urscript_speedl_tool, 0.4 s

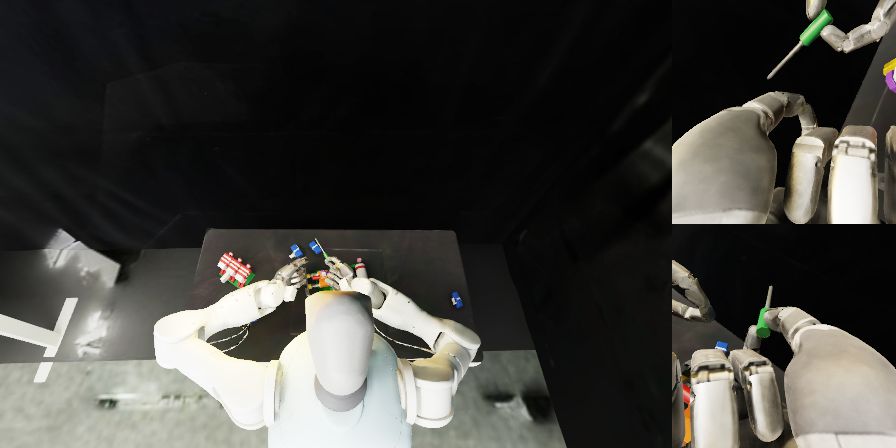R -14 1147 574, -66 -27 70, 39 -92 1, 11, tips -33 -86 198, -30 -101 197, -18 -76 102, 2 -77 94, 20 -85 82. L -96 1170 585, 83 -22 50, 3 93 36, 0, tips -38 96 187, -39 101 188, -20 77 100, 0 79 94, 18 86 83. Camera 1366, 1 84 54, 100 -1 0

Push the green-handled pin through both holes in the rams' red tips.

speedl(in_tool([0.081, -0.057, -0.166, -0.21, 0.02, 1.07]), a=5) # right
rq_move(255) # right
set_thumb([0.000, 0.000, 0.000]) # right
set_index([0.000, 0.000, 0.000]) # right
set_middle([0.000, 0.000, 0.000]) # right
set_ring([0.000, 0.000, 0.000]) # right
set_little([0.000, 0.000, 0.000]) # right
speedl(in_tool([0.081, 0.174, -0.193, -0.10, 0.80, 0.23]), a=5) # left
rq_move(255) # left
set_thumb([0.000, 0.000, 0.000]) # left
set_index([0.000, 0.000, 0.000]) # left
set_middle([0.000, 0.000, 0.000]) # left
set_ring([0.000, 0.000, 0.000]) # left
set_little([0.000, 0.000, 0.000]) # left
